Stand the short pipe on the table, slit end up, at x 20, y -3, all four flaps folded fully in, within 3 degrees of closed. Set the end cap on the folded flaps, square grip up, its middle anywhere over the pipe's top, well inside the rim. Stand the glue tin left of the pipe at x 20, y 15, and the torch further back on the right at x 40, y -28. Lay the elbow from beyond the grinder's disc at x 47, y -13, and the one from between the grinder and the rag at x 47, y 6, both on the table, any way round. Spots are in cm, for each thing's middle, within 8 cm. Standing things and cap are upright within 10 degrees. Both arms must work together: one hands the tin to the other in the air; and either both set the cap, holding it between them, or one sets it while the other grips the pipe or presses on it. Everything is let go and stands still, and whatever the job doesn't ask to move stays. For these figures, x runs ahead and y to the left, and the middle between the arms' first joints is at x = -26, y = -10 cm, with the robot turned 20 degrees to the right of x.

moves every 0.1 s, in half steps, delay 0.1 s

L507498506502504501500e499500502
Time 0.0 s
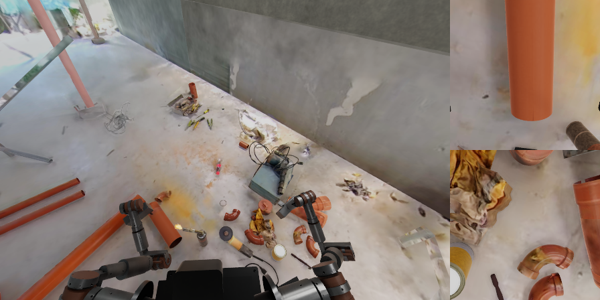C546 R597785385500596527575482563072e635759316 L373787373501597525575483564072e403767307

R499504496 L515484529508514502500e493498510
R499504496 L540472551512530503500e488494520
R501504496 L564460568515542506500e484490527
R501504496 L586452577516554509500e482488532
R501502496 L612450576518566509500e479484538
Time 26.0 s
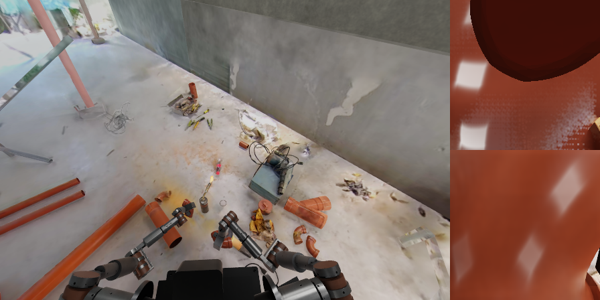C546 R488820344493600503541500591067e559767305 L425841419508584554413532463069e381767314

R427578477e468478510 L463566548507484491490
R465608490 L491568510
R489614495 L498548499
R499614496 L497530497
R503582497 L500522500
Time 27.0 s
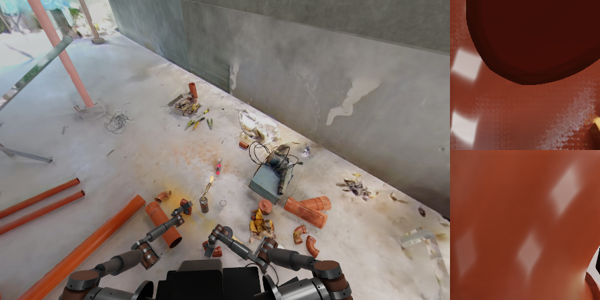C546 R478857342494600504539499592067e549761307 L421857426508582557417537459069e387762321

R500512500
hold
hold
hold
R500500500500500500514 L500500500500500500514
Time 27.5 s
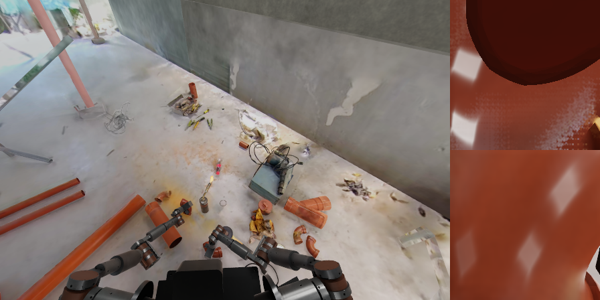C546 R478859341494600503539500592067e549760307 L421857426508582557417537458069e387761321

R500500500500500500505
hold
hold
hold
hold
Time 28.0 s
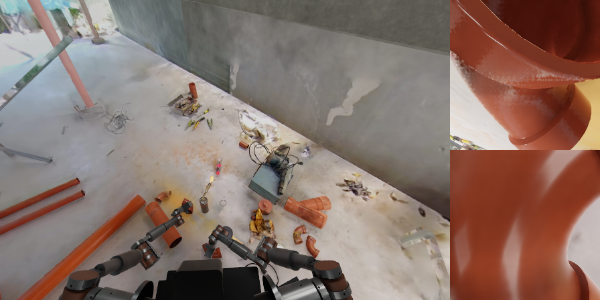C546 R478859341494600503539500592073e549760307 L421857426508582557417537459074e386762321

hold
R500476500 L497478489
R500452500 L492458477
R500432500 L493436475
R501418498 L492420471
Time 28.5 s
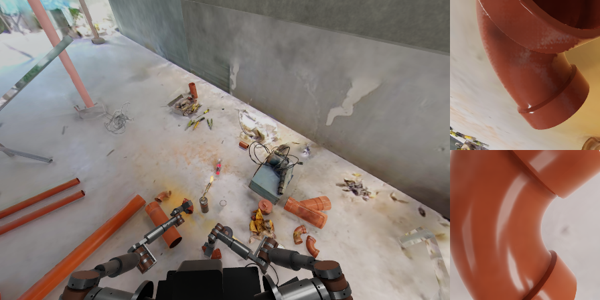C546 R478849341494600503539499592072e551761308 L420848422508582557417537458073e379765316

R496396505501496504500 L488402463
R495380511500494508500e527496537 L484392456
R487382525497488518500e533490551 L487382452e438502482
R482390543497480526500 L486386448e441496489
R480392548499478531500 L485384450
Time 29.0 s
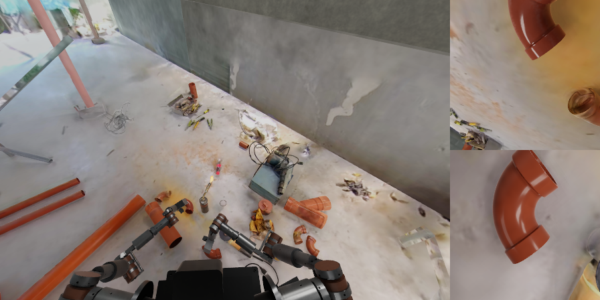C546 R475819345481598499529506596072e558761315 L416818411508582557417537458073e365769309

R479392546499478533500 L485384450
R481392546499478533500 L485386450
R478392548501478534500 L485386450
R479394546503480532500e520474547 L490410462
R479392546503480534500e516472546 L495434474e486486519
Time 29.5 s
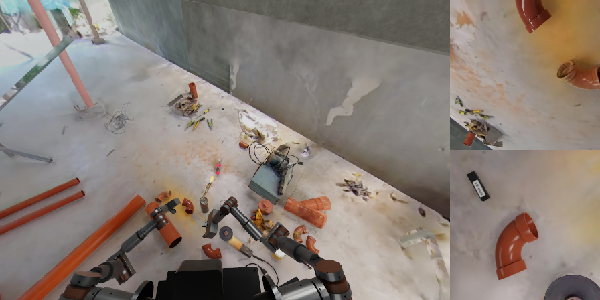C546 R469790357452587492504511599072e564756326 L412790397508582557417537458073e358767308

R480392548505480535500 L498466487e488488513
R479392546505482535500 L499492498
R481394545505482533500 L500500500
R481394545507484533500
R483414537507488527500
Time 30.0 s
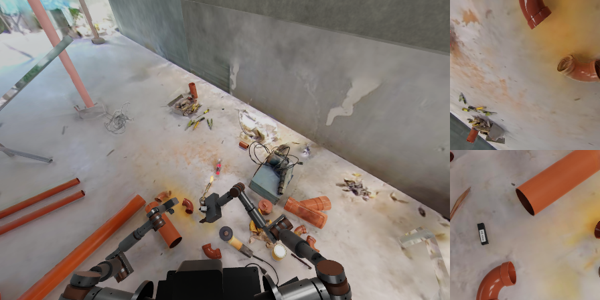C546 R463760369428568485483503598072e565750335 L411786395508582557417537458073e356766310

R488436528505492520500
R494466515501496511500
R499494504
hold
hold
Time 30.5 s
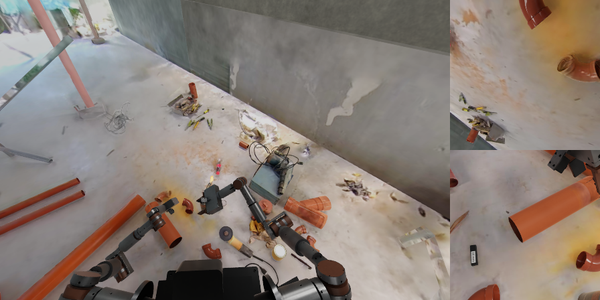C546 R462751373423561484479499598072e565746338 L411786395508582557417537458073e356766310

hold
L498502501e501500502
L489506509498496501500e499498504
L479512517496492501500e498494508
L468518526498490501500e491492508
L453524532495486503500e487490509
L439528539493482502500e486486513
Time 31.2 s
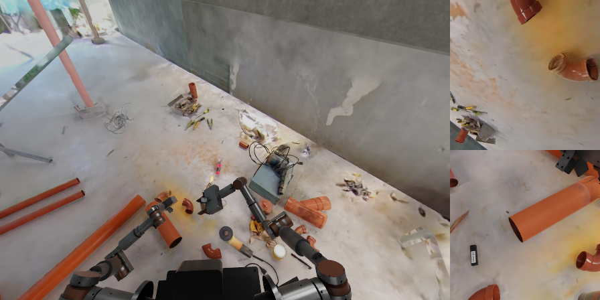C546 R462751373423561484479500598072e565746338 L405791400502584554420534451073e354764311

L427530544494480500500e484484514
L414532546492476500500e482482513
L401534549490472499500e482480518
L388536549490468497500e479478517
L379534545491464495500e476476518
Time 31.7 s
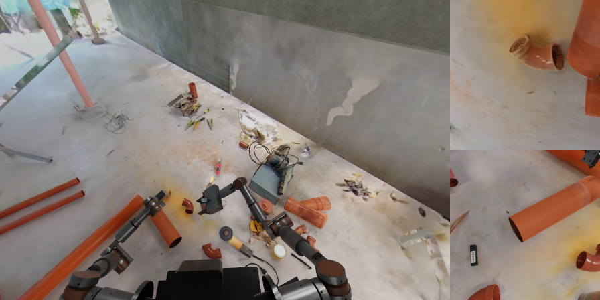C546 R462751373423561484479500598072e565746338 L380800413491588546435530430073e349759315

L366534541491462493500e474472518
L359532535493458490500e472472517
L352530524492454485500e472470517
L348528515493452481500e472468517
L346528506495448480500e473466515
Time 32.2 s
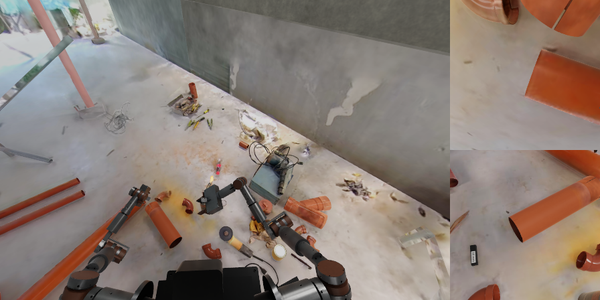C546 R462751373423561484479500598072e565746338 L342810421486593533472528408073e342751320

L354526496496446478500e473464515
L361526485499444475500e473464515
L369526477501442469500e472464511
L379530465501440467500e472462511
L394526462505440466500e473464509
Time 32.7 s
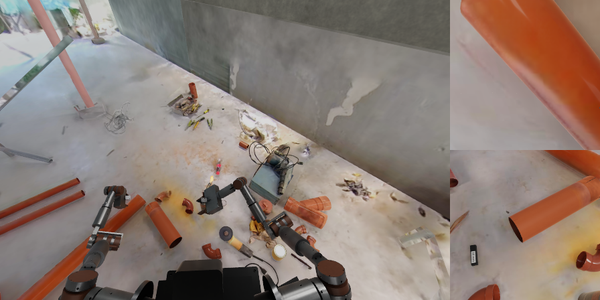C546 R462751373423561484479500598072e565746338 L305818416495596526532526409073e335742324

L412528458506440464500e473464507
L428530454505438462500e473460509
L448528458507438460500e475462507
L468528460508440459500e477466502
L486528463508442459500e477466502
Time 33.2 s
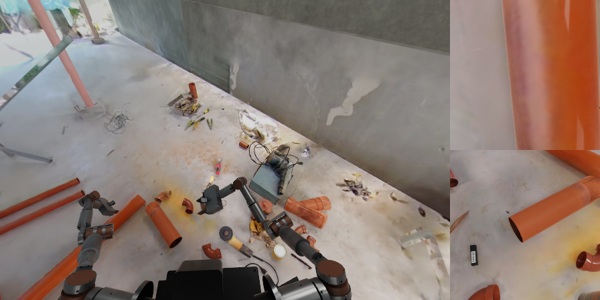C546 R462751373423561484479500598072e565746338 L288827404514593534583508445073e328732325

L499526468508442459500e481470501
L521524479508444457500e481468501
L532520482506446456500e481468501
L545514488506450456500e484470498
L556512493504452457500e483468495
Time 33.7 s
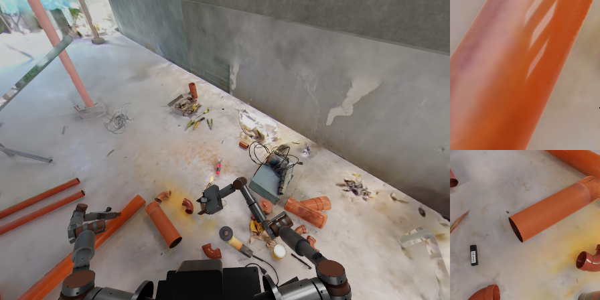C546 R462751373423561484479500598072e565746338 L294833397527582550596472495073e322723326

L565502506506456458500e481468495
L573492515506460458500e483472495
L571490512503464461500e486474498
L574486517502468463500e488476497
L572482516499474466500e488480497
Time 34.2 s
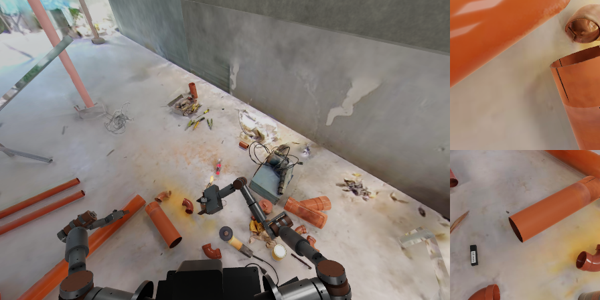C546 R462751373423561484479500598072e565746338 L313833400534569564574439527073e318716325

L568478517501476469500e488482497
L563476518502480471500e491486495
L558478516501484475500e493488496
L548480514500486479500e494488498
L538482511499490483500e494490498
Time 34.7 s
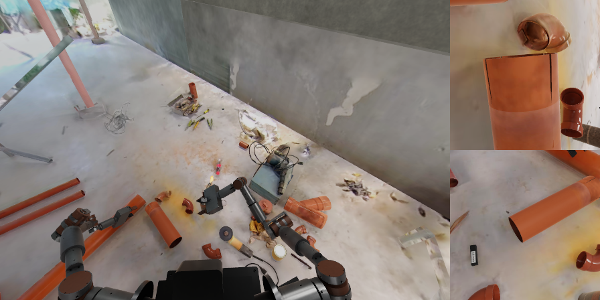C546 R462751373423561484479500598072e565746338 L330827404538560571550423539073e316712324

L527486508499494489500e496492499
L515490506500496494500e498496499
L504496501e498500499
hold
hold
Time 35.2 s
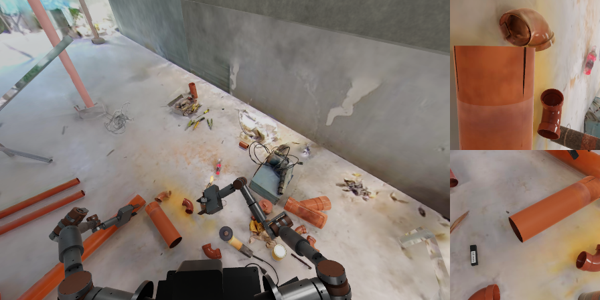C546 R462751373423561484479500598072e565746338 L333825405539558571544420541073e317713324

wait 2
L512512516501500502500
L524526532503498503500
L537538546503496503500
L545546552505494504500
L542536541503496503500
L534528528
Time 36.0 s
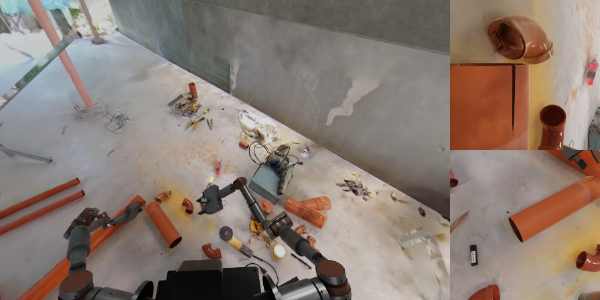C546 R462751373423561484479500598072e565746338 L343833417534557575546420540073e325721328

L525522522498500501500
L522520517
L520518516499500502500
L520518516497500503500
L520518516
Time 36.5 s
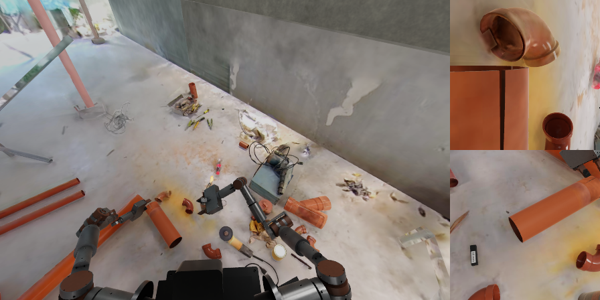C546 R462751373423561484479500598072e565746338 L347838422532559574546422542073e333727331

L520518516
L520518518499500502500
L520518516497500503500
L520518516
L520518516498502501500
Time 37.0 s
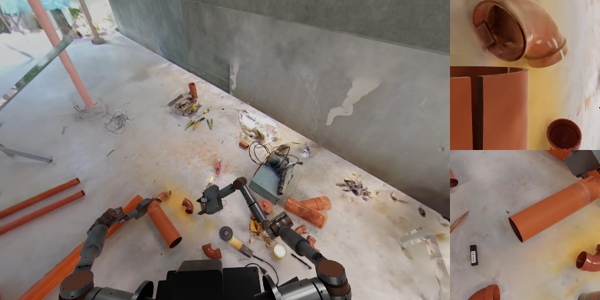C546 R462751373423561484479500598072e565746338 L352842428531560574548423543073e342733333

L521520514
L520518516499502504500
L512512508
L506504502
hold
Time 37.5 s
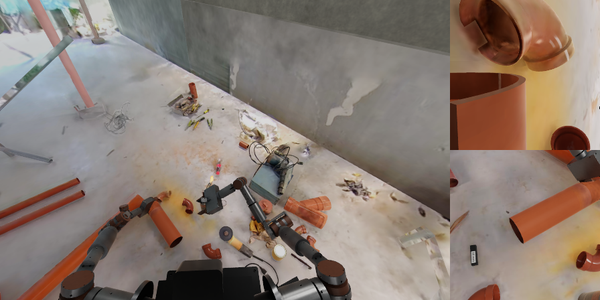C546 R462751373423561484479500598072e565746338 L355845431530562573550425543073e350738334

hold
hold
hold
L501496498501500498460
L500492500503500497460
L499494502503500497460
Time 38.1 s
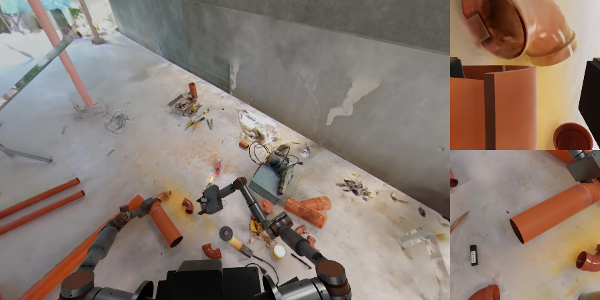C546 R462751373423561484479500598072e565746338 L357846430532561573550424542037e350739334

L500500500501500498463
L500500500500500500480
L500500500500500500494
L500498500500500500494
L503476497505500505494
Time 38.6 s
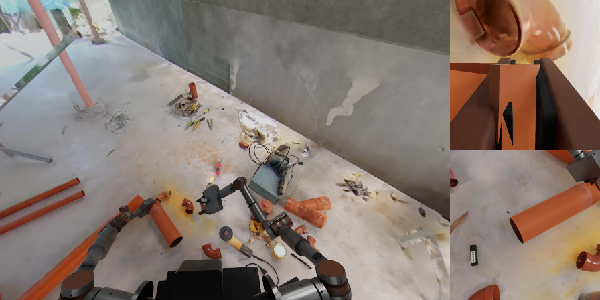C546 R462751373423561484479500598072e565746338 L356845430532561573548423542007e347737333

L506452493510500509494
L509426492516498511495
L508446494512500508495
L502436499514498508495
L503450497510498509495
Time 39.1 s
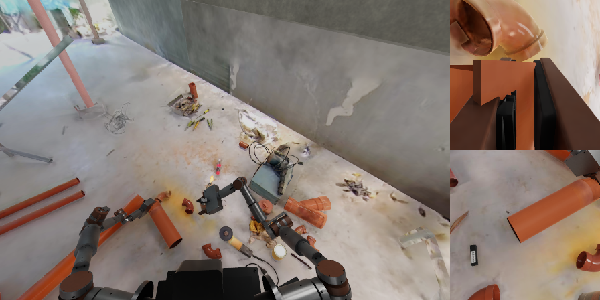C546 R462751373423561484479500598072e565746338 L359833427526555579558426533007e331727329

L511446491512500508495
L510440493515502513495
L509426492517498513495
L511438491514500510495
L541430495517510513495
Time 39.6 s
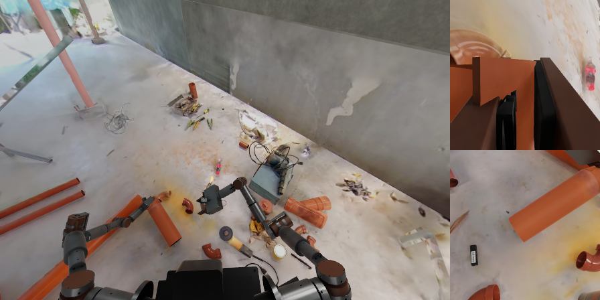C546 R462751373423561484479500598072e565746338 L362817425521547586566429523006e319724321

L572408504526522520495
L592412505526532518495
L605422503525538515495e511468528
L607426491529540515495e511470528
L609430477530542513495
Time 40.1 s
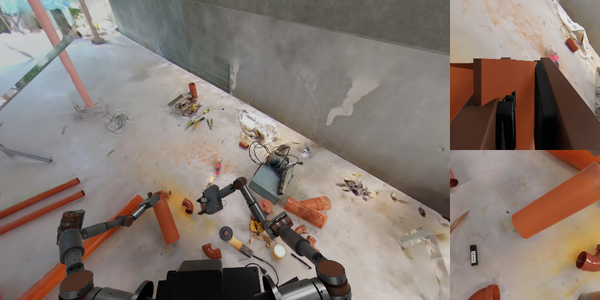C546 R462751373423561484479500598072e565746338 L384795425540529587579440483007e317718322

L603434459531544509495
L598432443535546508495
L583442420538548507495
L572448408539550503495
L545458392535548500495
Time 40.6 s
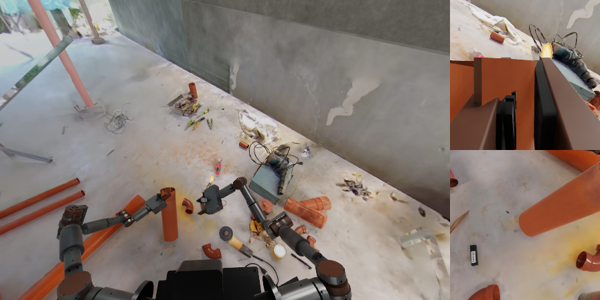C546 R462751373423561484479500598072e565746338 L409778406575505566562460433007e319713326

L524462380535544495495
L510468378533542493495e486508484
L504470376531544492495e490512485
L502480376533546487495
L504490378534546483495
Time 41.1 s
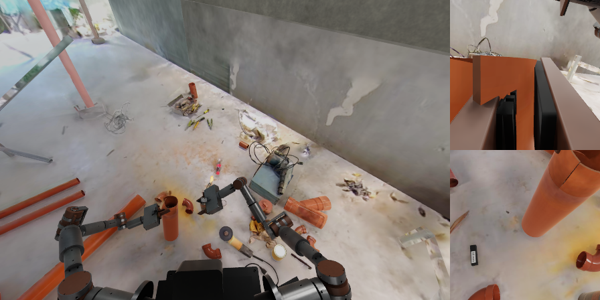C546 R462751373423561484479500598072e565746338 L412768372595481525522484404007e321716326

L515508398528548483495
L521514419521554483495
L555510453515554490495
L586506483507552496494
L570508495507534496495
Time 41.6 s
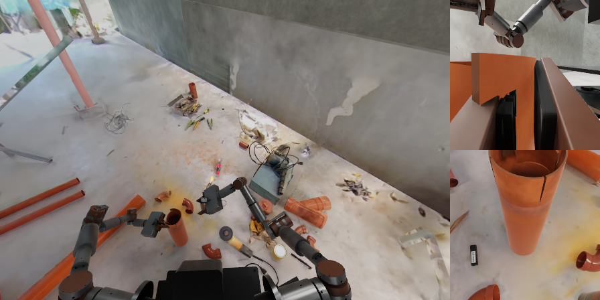C546 R462751373423561484479500598072e565746338 L420770354592469477475498403007e336726333

L546516499507518498495
L524516496502510499495
L508520500
L502520501
L502518501
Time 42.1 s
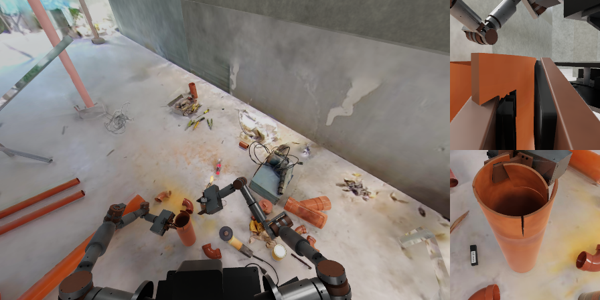C546 R462751373423561484479500598072e565746338 L428775353587468463462501408007e354734338

L502518501
L502520501
L502510501
hold
hold
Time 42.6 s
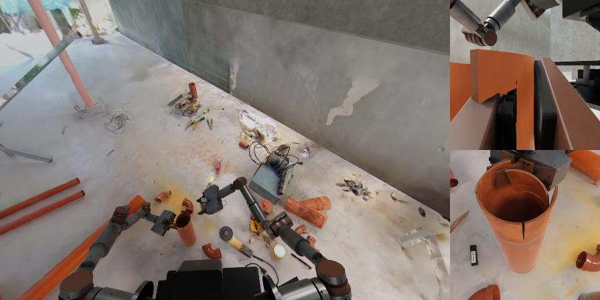C546 R462751373423561484479500598072e564746338 L428776353586466463461502408007e359738337

hold
R488520507501500498460
R475542516501500498460
R462560523501500496460
R454572529502500494463
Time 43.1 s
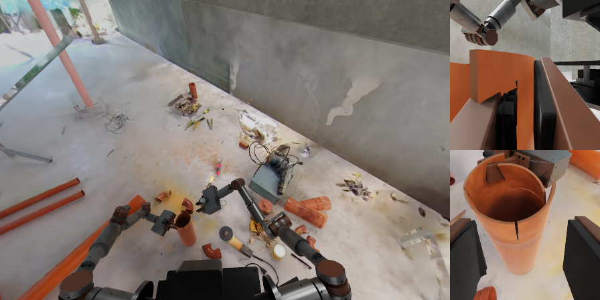C546 R457760376424562484479499598020e561745337 L428776354586466463461502408006e359738337

R451576527500500494480
R451574527
R452570515499500496500
R450564507
R459536482501500498500
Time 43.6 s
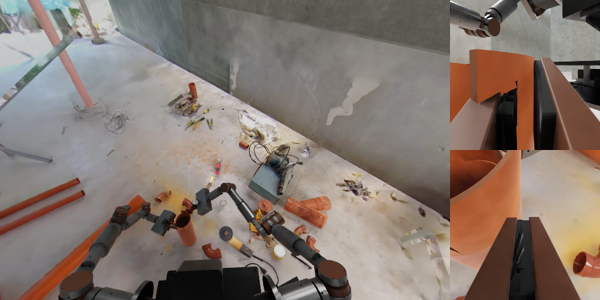C546 R443780383426566485479499598000e552739337 L428776354586466463461502408006e359738337

R470512460
R475504457e501514490
R477502456e505514491
R482506460
R484508462
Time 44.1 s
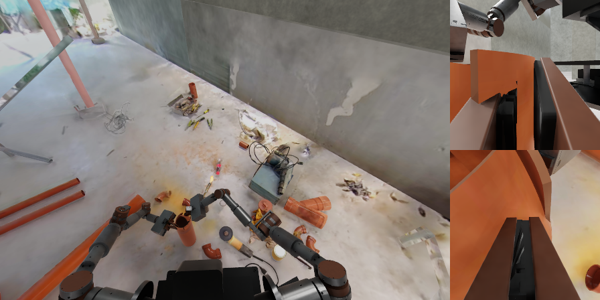C546 R436782373426566485480499598000e549740334 L428776353586466463461502408006e359738337

R491514474
R495518488
R505494510
R515468529e512472532
R539474544e531480538
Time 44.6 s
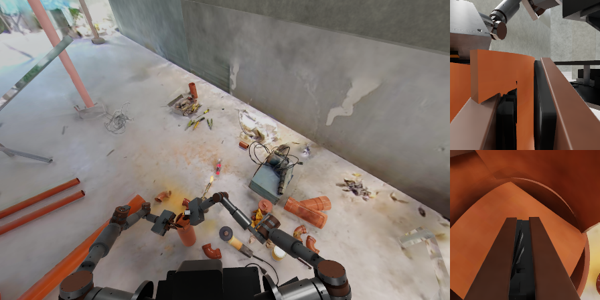C546 R436781371427566484479500598000e551743332 L428776353586466463461502408007e359738337

R564490554
R579502508
R588510463
R552514427
R515514404
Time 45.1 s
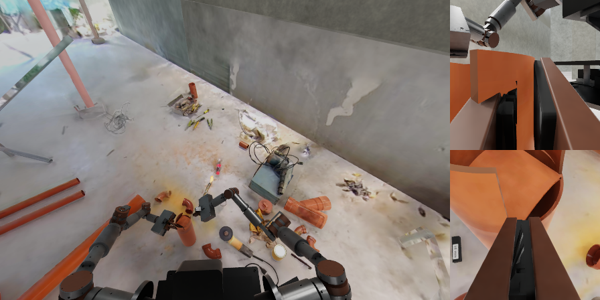C546 R454781369427567486480499598000e564749334 L428776353586466463461502408006e359738337

R479512421
R458506451
R454502485
R455500512
R455500518
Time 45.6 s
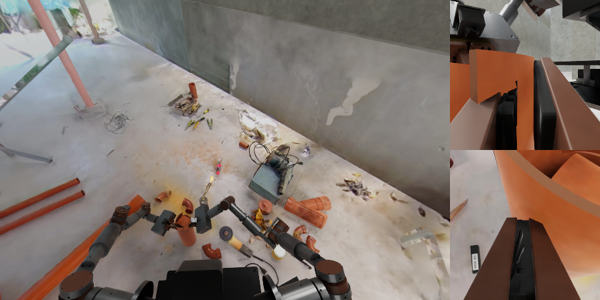C546 R444782358427566484479500598000e562753329 L428776354586466463461502408006e359738337

R455498518
R472504511
R491512504
R501518498
R505518497e512500508
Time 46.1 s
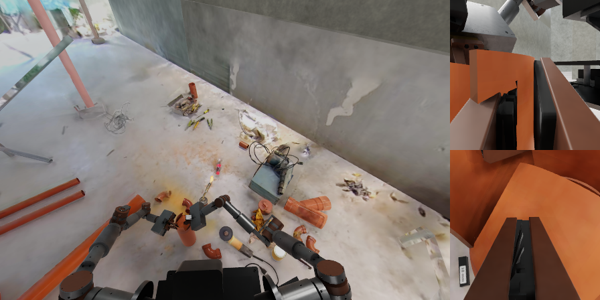C546 R438783361426565485479499598000e556749330 L428776354586466463461502408006e359738337

R505512497e510496509
R504506501
R502504501
hold
hold
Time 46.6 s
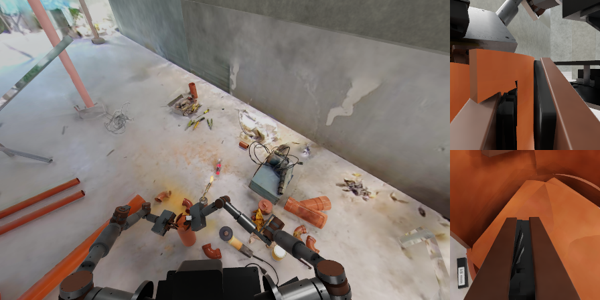C546 R438784361425565485479499598000e557749331 L429776353586466462461502408006e359738337

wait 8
L500500500502498499514
L500500500502498499508
hold
hold
hold
hold
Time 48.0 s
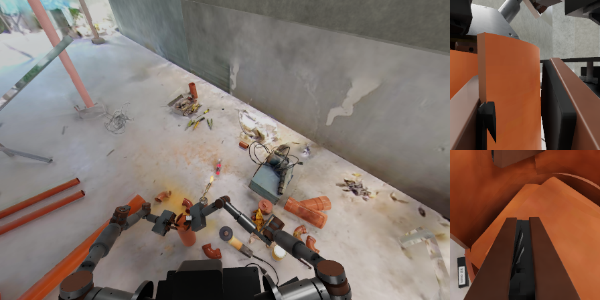C546 R438784361426565485479499598000e557749331 L429777354587467463462503407015e356735338

hold
L484500506503500505500
L470498510504500509500
L464500510509500527500
L462500516515500544500
L460496518516502546500
L457496519518502547500
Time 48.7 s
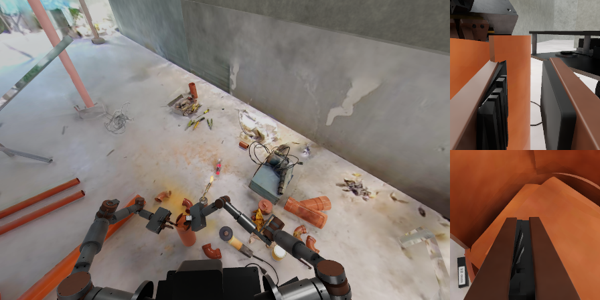C546 R438784361426565485479499598000e557749331 L421779357592497461461501408015e344720341

L466494530516500540500
L472498534513500535500
L486498521507500519500
L499496504e489496495
Le490506493
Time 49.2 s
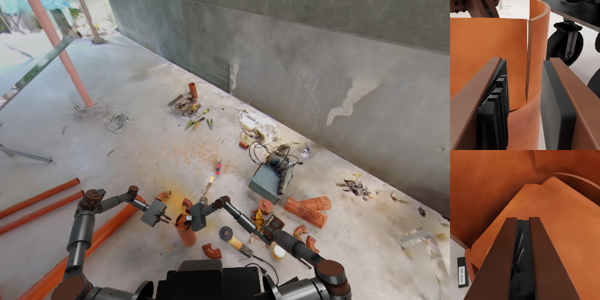C546 R438784361426565485479499598000e557749331 L415778362589524462461500408015e337701343

hold
hold
hold
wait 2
L500500500500500500540
L500500500500500500540
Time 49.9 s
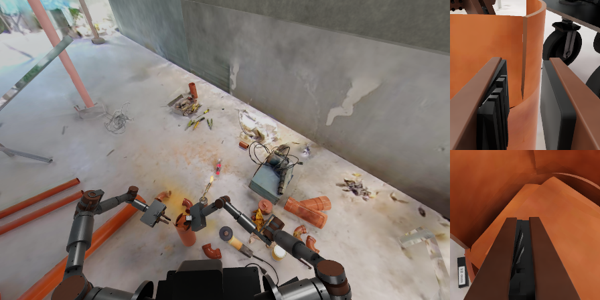C546 R438784361426565485479499598000e557749331 L415778362589524462461500408035e336701342

L500500500500500500519
hold
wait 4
L514500494
L530500488
L533500487
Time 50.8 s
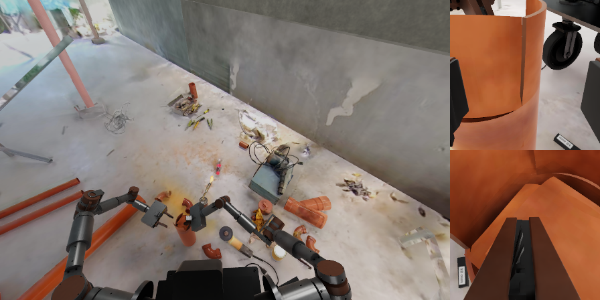C546 R438784361426565485479499598000e557749331 L418779361589524462461500408054e336702342

L531502486
L531506486e490514491
L531510486e489522488
L524512490
L519516491
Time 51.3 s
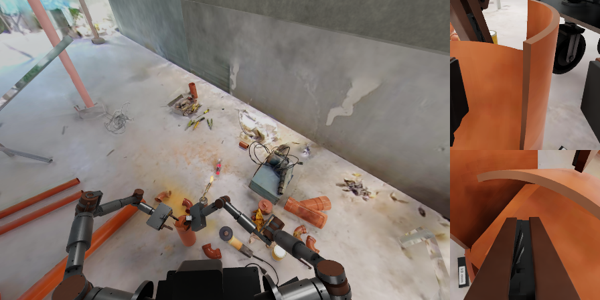C546 R438784361426565485479499598000e557749331 L426780358590524462461500408054e335704341

L512518495
L505520497e496526491
L505514497e491526487
L500500500500500500500
L500500500500500500500
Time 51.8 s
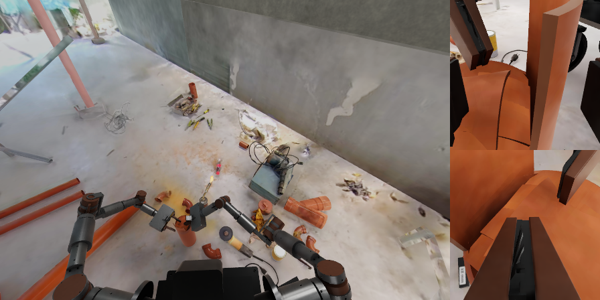C546 R438784361426565485479499598000e557749331 L428782356589523461460501408054e336708341

L489506503
L492498500
hold
hold
hold
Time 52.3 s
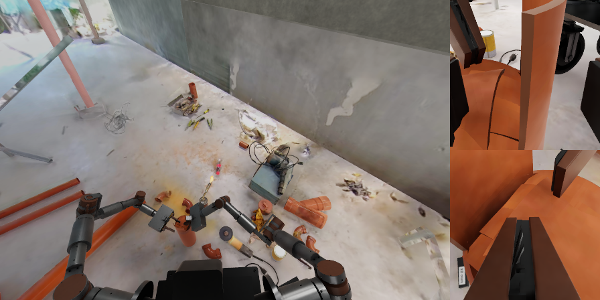C546 R438784361426565485479499598000e557749331 L427782356589523461460500408054e334707340

L511488497509500496500
L521474491517498492500
L521474498516498494500
L523476509514500494500
L519486522507500496500e498522493
L515496529e505532495
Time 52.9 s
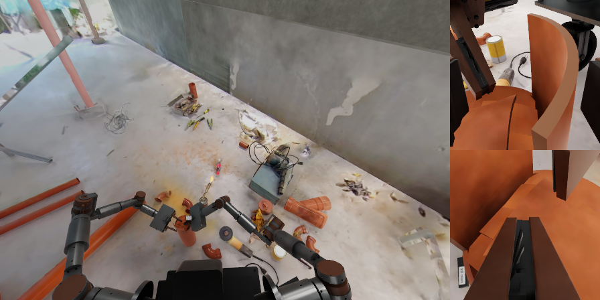C546 R438784361426565485479499598000e557749331 L433777358590524465461513409054e333706339

L515504534
L516510532
L514514525
L509516519e518532501
L505514512e508530494
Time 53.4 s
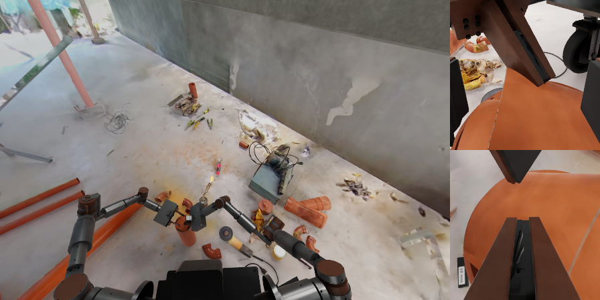C546 R438784361426565485479499598000e557749331 L435780365591524465461513409054e337712340

L504510507
L502510501
L502510501
L500506500
Le497510495
